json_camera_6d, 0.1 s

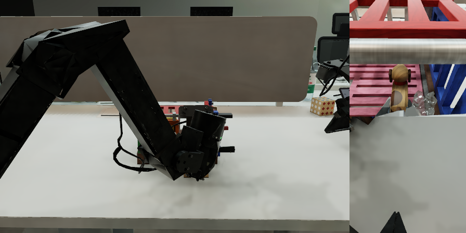R 300 24 562, -37 57 74, 82 -17 54, 0. L 50 69 728, 2 -6 100, 100 0 -2, 16. Camera 343, 0 -95 -32
{"right": {"position": [0.300, 0.024, 0.562], "rotation": [-0.437, -0.806, 0.400, 0.821, -0.175, 0.544], "gripper": 0.000}, "left": {"position": [0.050, 0.069, 0.728], "rotation": [0.002, -0.998, -0.062, 1.000, 0.003, -0.019], "gripper": 0.016}}

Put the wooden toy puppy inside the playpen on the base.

{"right": {"position": [0.300, 0.024, 0.562], "rotation": [-0.437, -0.805, 0.401, 0.821, -0.175, 0.543], "gripper": 0.000}, "left": {"position": [0.050, 0.069, 0.728], "rotation": [0.002, -0.998, -0.062, 1.000, 0.003, -0.018], "gripper": 0.028}}
